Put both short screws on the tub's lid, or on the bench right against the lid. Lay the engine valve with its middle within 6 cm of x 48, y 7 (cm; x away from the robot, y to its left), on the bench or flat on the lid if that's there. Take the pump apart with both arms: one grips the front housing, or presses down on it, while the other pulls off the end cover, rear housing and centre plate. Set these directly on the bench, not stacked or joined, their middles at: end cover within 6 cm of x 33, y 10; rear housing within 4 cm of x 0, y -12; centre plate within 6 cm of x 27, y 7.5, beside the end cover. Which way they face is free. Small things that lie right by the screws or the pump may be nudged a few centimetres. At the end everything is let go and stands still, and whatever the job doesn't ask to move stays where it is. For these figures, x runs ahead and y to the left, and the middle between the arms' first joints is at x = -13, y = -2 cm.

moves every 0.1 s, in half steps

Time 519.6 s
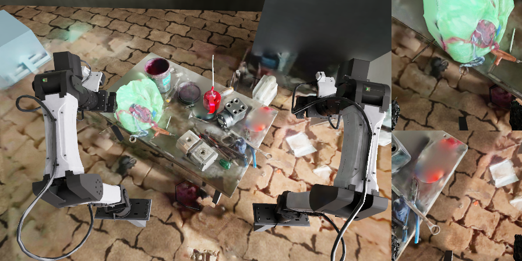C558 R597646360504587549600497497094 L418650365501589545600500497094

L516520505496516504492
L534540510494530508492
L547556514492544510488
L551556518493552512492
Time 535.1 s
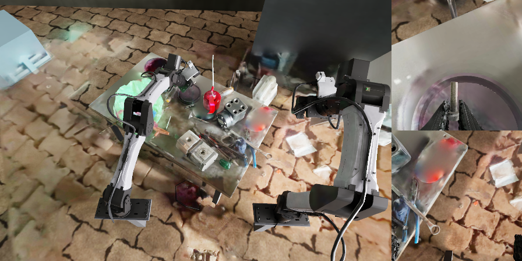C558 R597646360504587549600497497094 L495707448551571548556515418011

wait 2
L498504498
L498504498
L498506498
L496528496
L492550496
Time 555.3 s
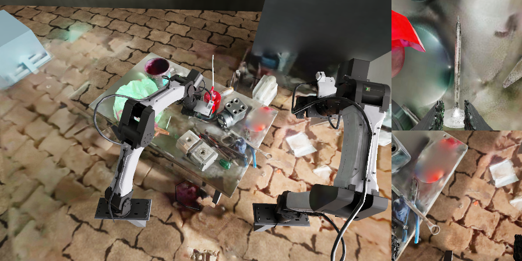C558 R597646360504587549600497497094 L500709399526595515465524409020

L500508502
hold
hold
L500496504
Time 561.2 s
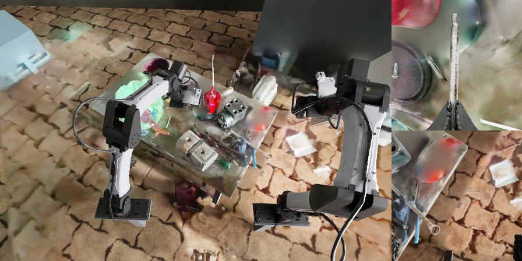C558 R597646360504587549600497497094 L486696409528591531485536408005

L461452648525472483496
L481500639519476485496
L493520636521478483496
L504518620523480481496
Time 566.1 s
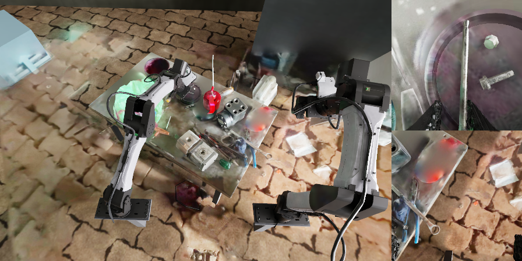C558 R597646360504587549600497497094 L482714443512584553574528439024

L498508498
L498504500
L498500500
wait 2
L500474490500500500507
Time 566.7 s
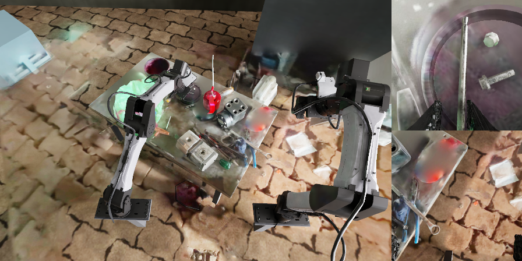C558 R597646360504587549600497497094 L482715443512584552574527439026

L501448482500500500507
L503418470500500500513
L508384460500502500510
L507376446496490492505
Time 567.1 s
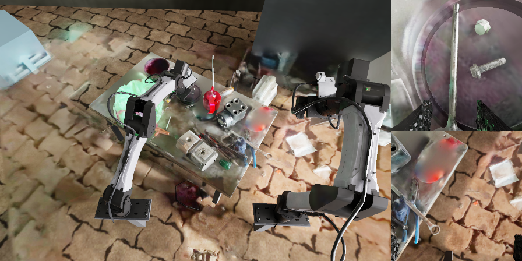C558 R597646360504587549600497497094 L482715439510587548574525438040

L507370440493478484500
L503380434489468477500
L500406424481462475500
L498430416475460475500
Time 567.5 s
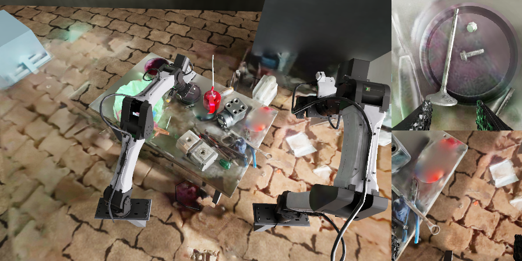C558 R597646360504587549600497497094 L483704432510589545585516449040

L500446410471460475500
L505450406469460474505
L509446406471458475505
L509440406471458477510
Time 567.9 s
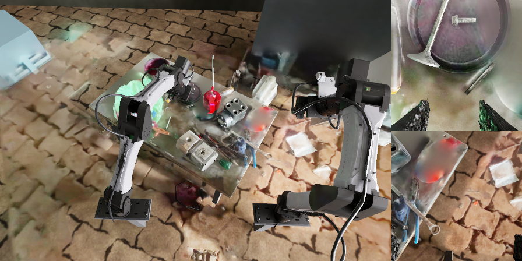C558 R597646360504587549600497497094 L483704420510594533594502467046

L509440404473458477507
R463524488502488502500 L507440404471456479510
R425546474502476506500 L505444402471456479507
R394562463506464508500 L507446404471456481510
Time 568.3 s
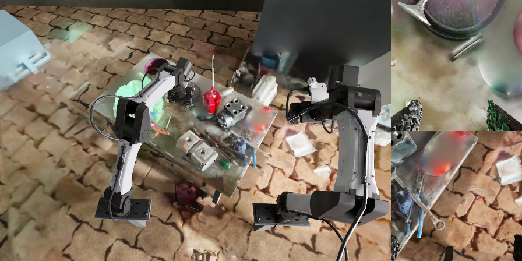C558 R590652357500589546600498505094 L485702410511596524599491489059

R386554464514462509500 L505448400469456482507
R385550472517464511500 L505448400469454484510
R385552478519466513500 L503448400469454484507
R385554482519468515500 L503450398469454486510
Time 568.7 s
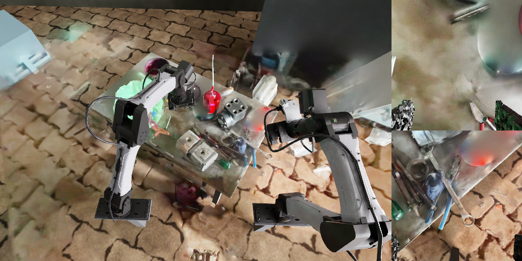C558 R571664349486587547596500529094 L487700399513598513598486513071

R385556482521470515500 L501450398469454488507
R387552485523472515500 L503452398466454490511
R389550487525474515500 L501452396466454490507
R392548491527478515500 L501454396466454492510
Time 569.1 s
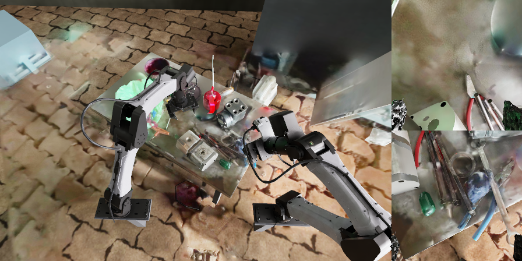C558 R551676341470584546586504551094 L488699388514599503592486536084

R392546493529480515500 L499454394464452494507
R396540497531484516500 L499454398466454496508
R398534501531486518500 L499456400466456496505
R407526510531490520500 L495460406470462499500
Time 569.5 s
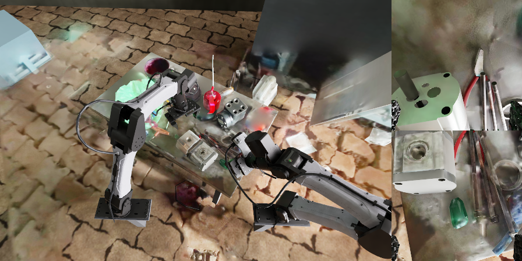C558 R535687335459578546575501566094 L490698378515599492582492557094

R415522514529492519500 L494462414472466499500
R429516517525496517500 L494462424476472499500
R437510515521496515500 L493462432478476499500
R451500516519500515500 L493462440482482499500
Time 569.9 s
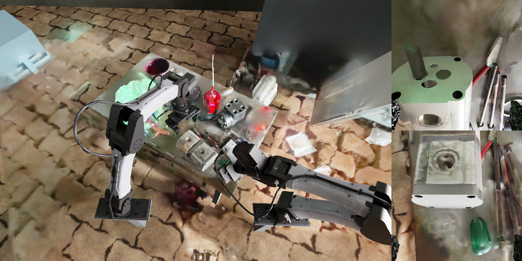C558 R525693335452573549570498571094 L490698372516598486573498568094

R463498514515500513500 L491462443484486499500
R477494513512504511500 L490460449488492499500
R487492513510504508500 L488460455490496498500
R491494512508504506500 L488460457490498498500
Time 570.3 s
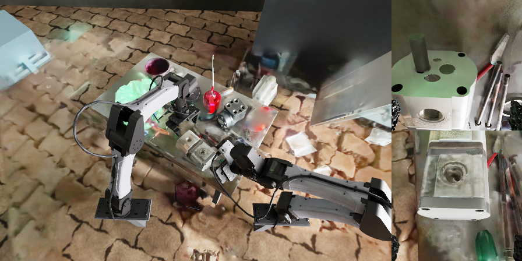C558 R522693335449569551569498572094 L491698370517597485570499572094

R496498510506504504500 L486460459492500498500
R498500508504504502500 L486462459492500498500
R498500508504504502500 L486462461492500498500
R498500506 L488464465492500498500
